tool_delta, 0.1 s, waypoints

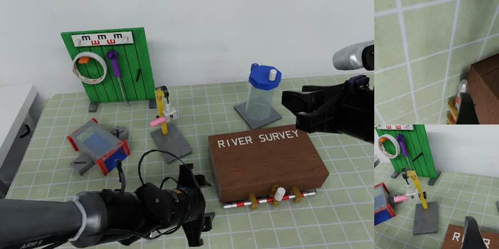R 155 283 300, -49 39 78, 87 19 46, 37. L 14 519 248, 43 78 46, -10 -46 88, 48. Camera 588, -4 75 66, 100 5 0

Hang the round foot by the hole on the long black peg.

R505500499500502501501 L561521472539513500499
